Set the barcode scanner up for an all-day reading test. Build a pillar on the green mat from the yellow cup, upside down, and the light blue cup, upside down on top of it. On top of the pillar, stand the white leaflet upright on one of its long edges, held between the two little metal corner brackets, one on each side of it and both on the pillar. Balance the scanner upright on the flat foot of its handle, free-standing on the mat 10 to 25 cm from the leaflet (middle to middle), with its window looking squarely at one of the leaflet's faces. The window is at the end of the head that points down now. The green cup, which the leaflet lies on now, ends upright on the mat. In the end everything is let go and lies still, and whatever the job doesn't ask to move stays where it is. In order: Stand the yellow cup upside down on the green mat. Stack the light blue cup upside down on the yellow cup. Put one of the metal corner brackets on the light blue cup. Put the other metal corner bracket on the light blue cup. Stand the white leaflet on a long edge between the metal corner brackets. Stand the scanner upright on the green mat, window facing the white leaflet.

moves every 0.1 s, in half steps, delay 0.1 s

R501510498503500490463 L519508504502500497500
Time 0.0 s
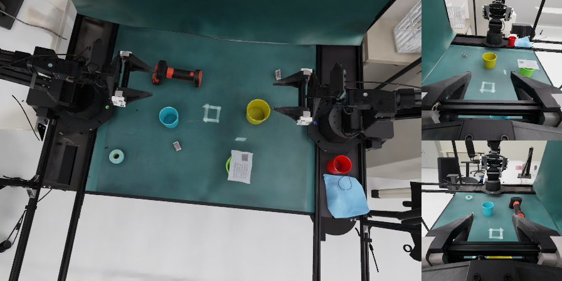C577 R545671324401508509509499600068 L460673335598518493494495400067

R501518498504498481463 L538516505505498496500
R501522496508496469477 L569528513507498490500
R500520493510494463495 L590536518508498486500
R500524493513494455500 L604538523505502479500
R500528490512492449500 L612532522502506474500
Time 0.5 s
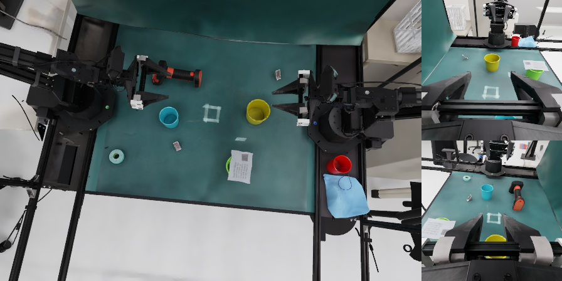C577 R545679324405531508506491599032 L473681336599515494494499400067

R500528490511490447500 L600528515500506476500
R500528490511490444500 L586530508498506482500
R500526490509490443500 L560522502499504487500
R501526488511488444500 L543510502500502490500
R500524490511488444500 L524496505500498493500
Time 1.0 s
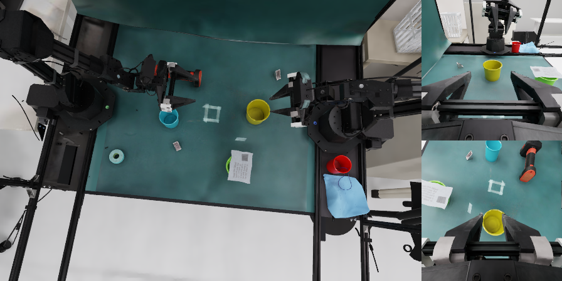C577 R547689323428569507493482598032 L491692338599505489490498401067

R500522490511488444500 L511486505502498494500
R501518491511488444500 L506480505502498494500
R501518491511488444500 L505480504502500494500
R500520493511490444500 L505480504502500494500
R500522493510490445500 L505482504502500494500
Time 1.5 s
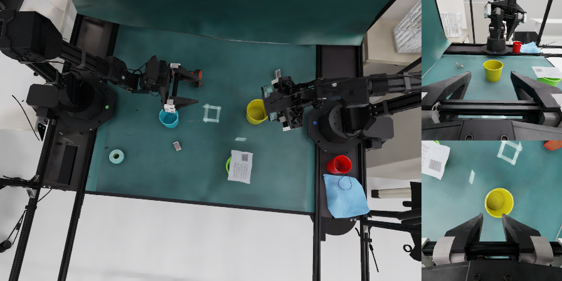C577 R548697322467594510476482595032 L493693338599505490490498401067

R498530496508492454500 L503484502502500494500
R497538498507492463500 L500486503
R494536501504494481500 L500490503
R494530501502498494500 L499494502
R493514500 L499494502
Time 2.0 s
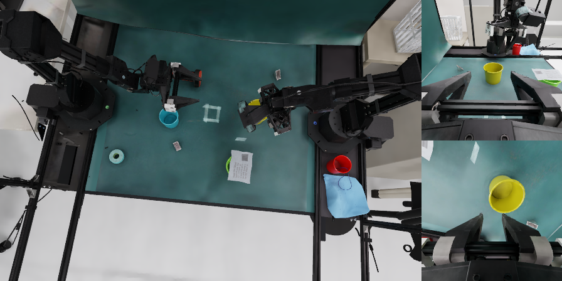C577 R549707322498599514466486593032 L493691338599503490490499401067

R497504500
R500494500
R500492500
R500492500
R500492500
R500492500
R501492498
R501494498
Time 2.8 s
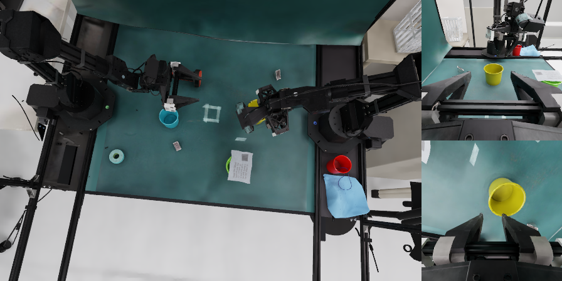C577 R548709322497599514465486593032 L493691338599502490490500401067

hold
hold
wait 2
R500522497
R500548497
R497572498500498500500
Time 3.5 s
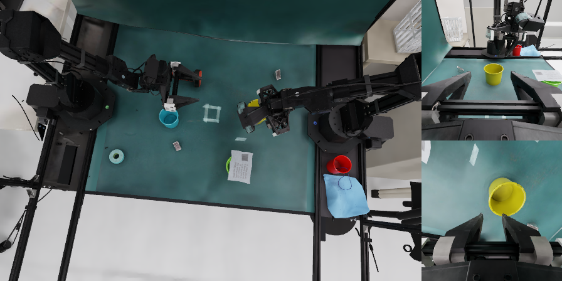C577 R548710322496599514466486593032 L493691338599502490490500401067

R496584502
R498572503
R496558505
R498534503
R499518504
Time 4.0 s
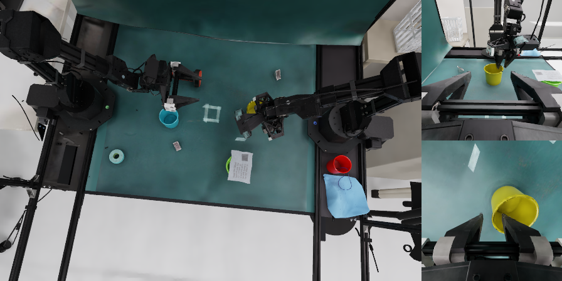C577 R548723322495599514465486592032 L493691338599502490490500401067

R502510504
R502508504
R503508502
R500506503
R500504503500500500469
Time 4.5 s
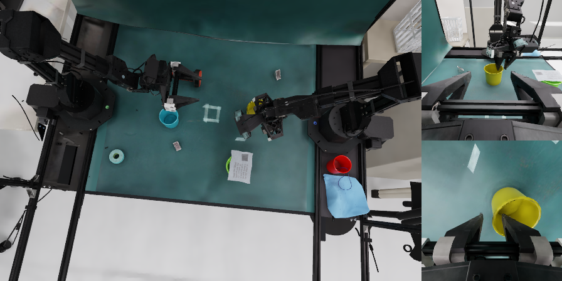C577 R548725322496599514465486592032 L493691338599502490490500401067

R500502503500500500469
R502502501500500500484
hold
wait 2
R500476500
R500452500499500502500
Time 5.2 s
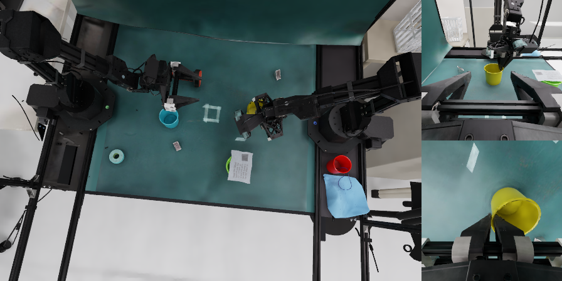C577 R548725322496599514465486592002 L493691338599502490490500401067

R486430499495504521500
R470418501490508542500
R460428504487512555500
R462444505484512560500
R459454505486514561500
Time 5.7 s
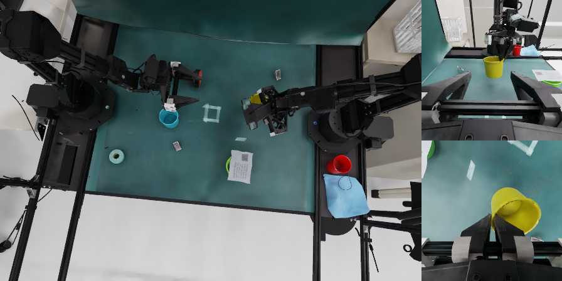C577 R544713323475596509473485595001 L493691338599502490490500401067

R458456507486514564500
R458458504487514562500
R456458506487514562500
R456458506490514559500
R456458506490514555500
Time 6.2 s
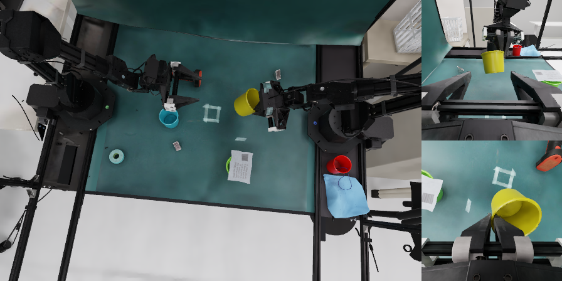C577 R535705324435576504490486599001 L493691338599502490490500401067

R459458505490514552500
R459460505491512550500
R458458507493514551500
R454456506494512553500
R449452503497514555500
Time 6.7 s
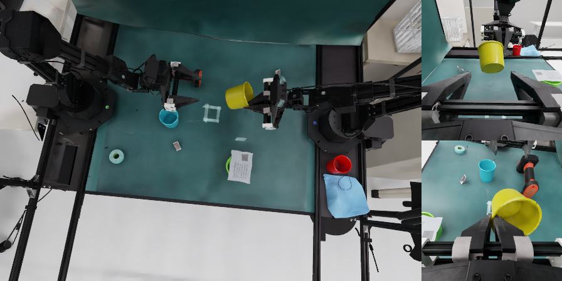C577 R526697326412546509506492600001 L493691338599502490490500401067

R446448503498516558500
R450452501500516554500
R456456503504516550500
R467464501503512537500
R472468497505508528500
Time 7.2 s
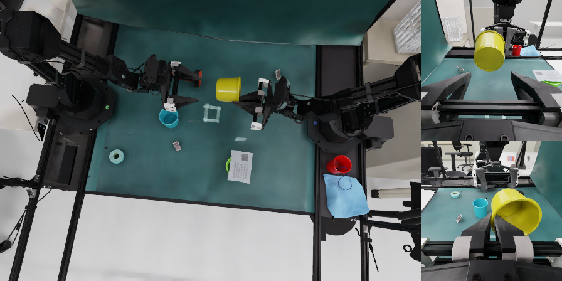C577 R517689328403511520520498598001 L493691338599502490490500401067

R481476496503502517500
R487482493502500511500
R492486494501498506500
R493486493
R493488493
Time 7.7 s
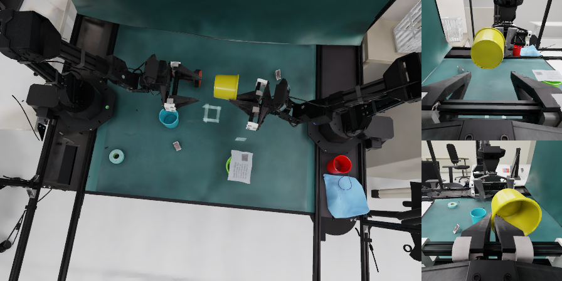C577 R515687328403502524524498597001 L493691338599502490490500401067

R493486493
R495488494
R497492493
R498494496
R500496497
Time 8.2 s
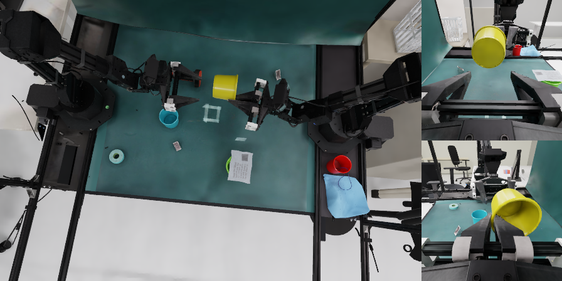C577 R514686328403501523523499597001 L493691338599502490490500401067

hold
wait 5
L520500500
L539500501500502497500
L549502501
L544504500498504496500
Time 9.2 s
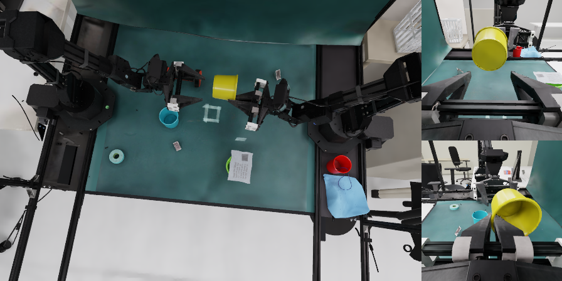C577 R514685327403501522522499597001 L497690338599501489489500401067

L529502501
L514502501
L506502499
L504502501
L503502500
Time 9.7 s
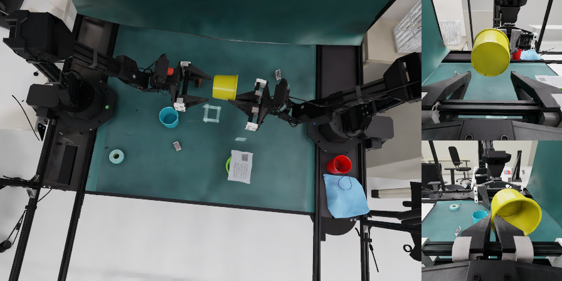C577 R514685327403501522522499597001 L501690339599499488488499401067

hold
L514500498
L528500495
L531500495
L531500495
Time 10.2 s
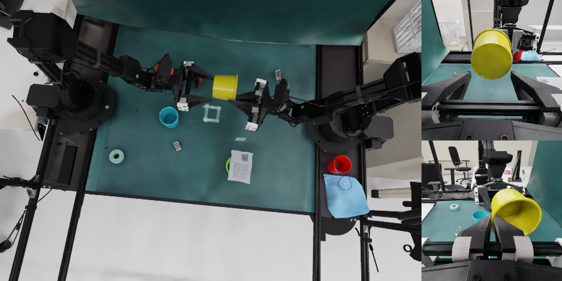C577 R514685327403501522522499597001 L504690339599499488488499401067

L519500491500500500460
L510500493500500500460
L504498495500500500460
L505498496500500500460
L505498496500500500460
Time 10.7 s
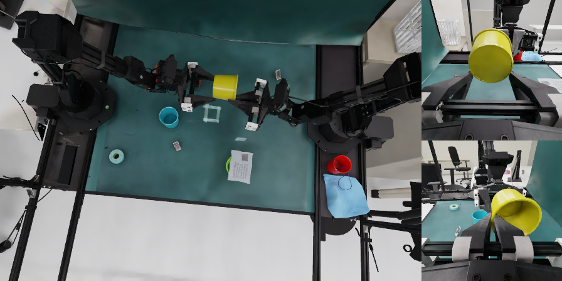C577 R514685327403501523523499597001 L507691338599500488488499401061

R498500499502500501524 L505498496
R498500499502500501524 L505498496
R498500499500500500516 L502498497
L499500494
R500504500 L499500494
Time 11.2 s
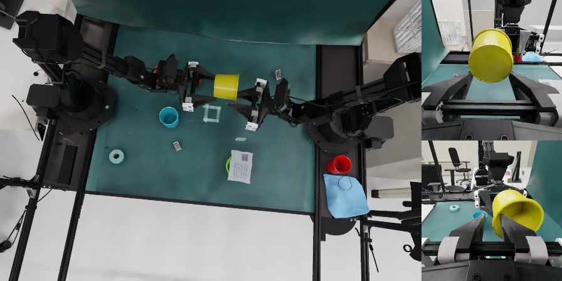C577 R514685327403500523523499597023 L507690339599499489489499401061

hold
hold
R521502498
R544500494
R573494481500496500500
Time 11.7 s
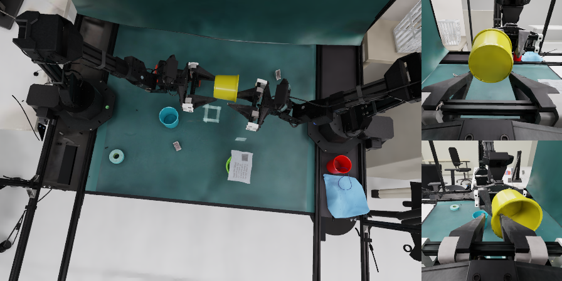C577 R515685327403500522522499597023 L507691338599500488488499401061

R594488469500494503500
R577472435499482509540 L499506504502498511490
R554458408497470515540 L498512506505494521490
R532456405497468515530 L499516509508492533490
R523462413498470513511 L499516512508490543490
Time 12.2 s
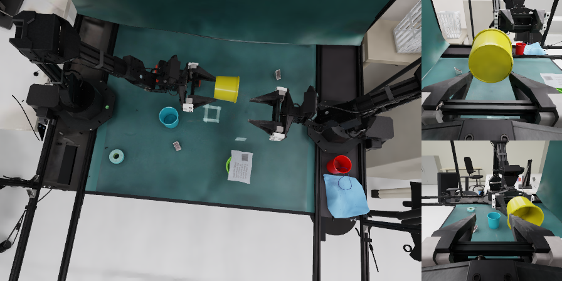C577 R529677314401493510510502600061 L507694339599510491490500400061

R516474437499478509500 L499518514508488547490
R511480454500486507500 L499518514508490547490
R505488476499494504500 L498518513504490545490
R501494491 L498516513504492542490
L499512512502492541490
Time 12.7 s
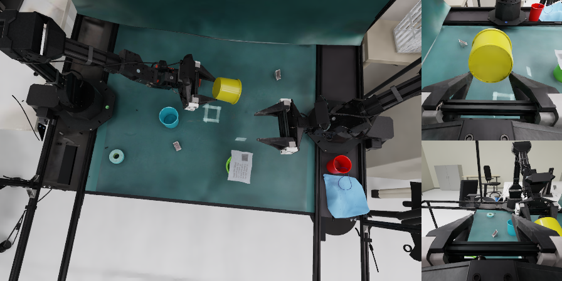C577 R532672302401487496496503600067 L506700341591542498497503400061

R498498503 L500510510501492540490
R499498504 L500510510501492543490
R499498504 L500514510499492546490
L498524513497492552490
L498526516496492556490
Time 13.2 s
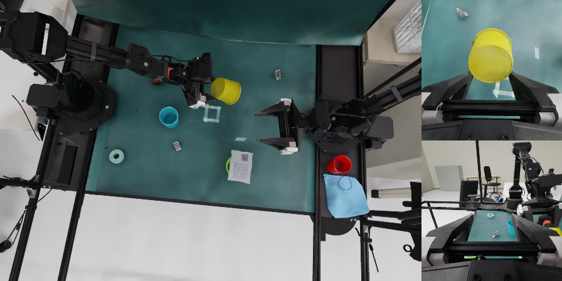C577 R532672301401487496496503600067 L505705344568573504501504400061

L498526516497492559490
L499524519496492561490
L496524522494490560490
L494522523491492560490
L496518519491492553490
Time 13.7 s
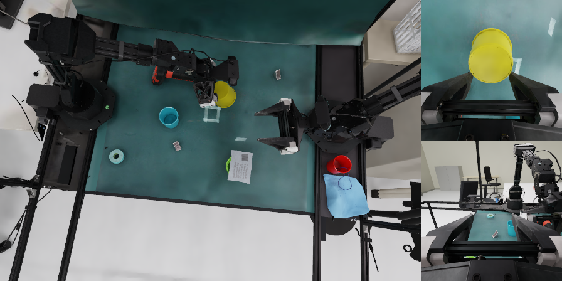C577 R532672301401486496496503600067 L504712345528596503504502400061

L497514518492494546490
L498508516494496533490
L499502514495496524490
L502496511498496513490
L501492508
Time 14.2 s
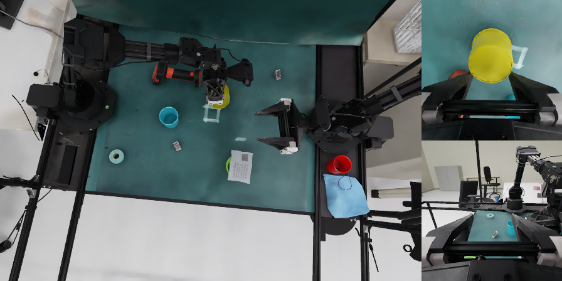C577 R532672302401486496496503600067 L504716347500600498506498400061

L501490508
L501492508
L501492508
L501492508
L500492507
L499494504
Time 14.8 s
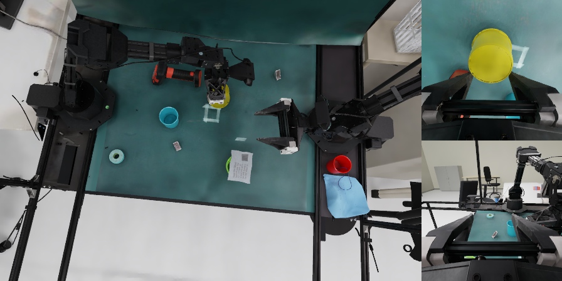C577 R532672302401486496496503600067 L504716348497600498506498400061

L500496503
L500496500
L500496500
L500496500
L502496501
L500496500
L500496500
L500496500
L500496500
L500496500
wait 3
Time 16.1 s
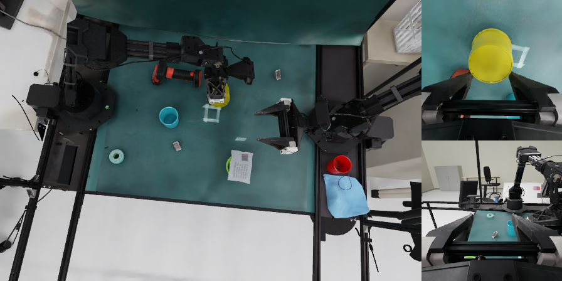C577 R532672302401486496496503600067 L504716348497600498507498400061

hold
L499512502
L499524502502502501490
L496534502
L493542500
L493544500500502507490
L491546499500502507490
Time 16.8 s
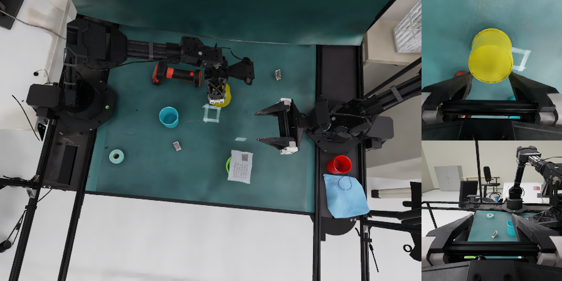C577 R532672302401486496496503600067 L505717349500600499507499400061

L491542499500500507490
L491534499500500507490
L491528499500502507490
L490528497500502507490
L490528497500502507490
L490528497500502507490
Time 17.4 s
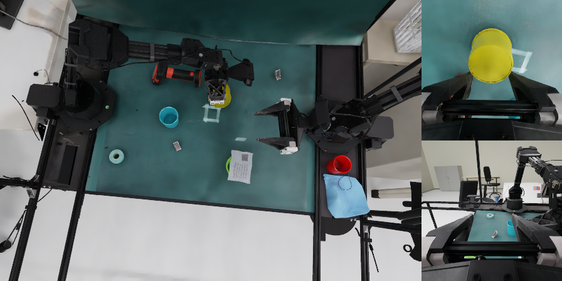C577 R532672302401486496496503600067 L505720349499600499507499400061

L492520497498500506514
L497512498499500504507
L498506499499500502506
hold
hold
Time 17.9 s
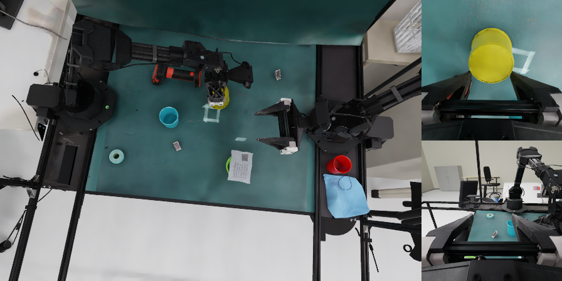C577 R532672302401486496496503600067 L504723349497600499507499400066

hold
L496480499
L493460500
L488424499
L488392499
L465396490497494493500
L438416483495488494500
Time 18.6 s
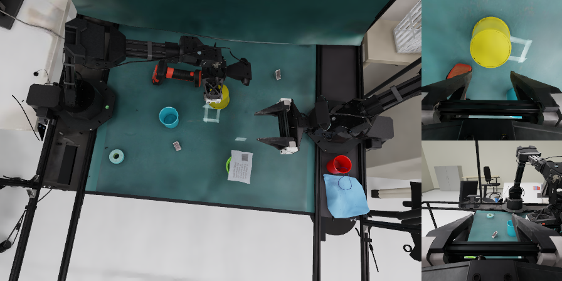C577 R532672302401486496496503600067 L500714348493600498507498400066

L404442473492482497463
L384460466490478497463
L376468463489476495476
L375470462490476493494
L385476464490478490500
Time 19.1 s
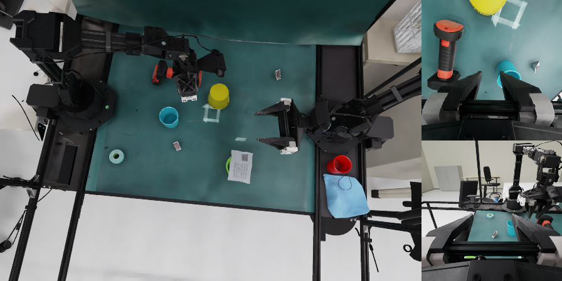C577 R532672302401486496496503600067 L477703342496599491522492403030

L397482468490480490500
L428510473493486493500
L453534476495490494500
L477544481
L492540487
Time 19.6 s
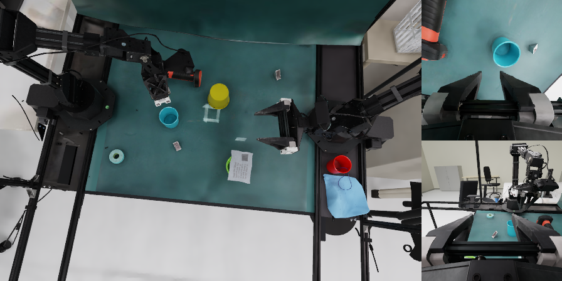C577 R532672302401486496496503600067 L460704337503599485533485407030

L500526493
L501514496
L500510497
L500508497
L500508497
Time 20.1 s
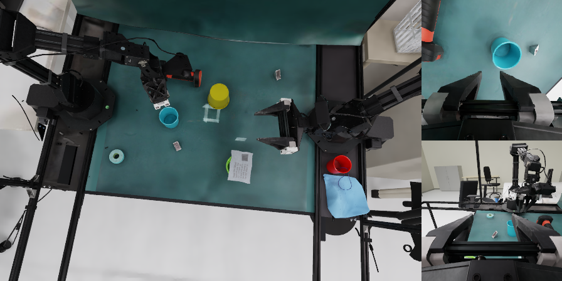C577 R532672302401486496496503600067 L459707336504599485533484407030

L500508497
L500506497
L500504497
hold
hold
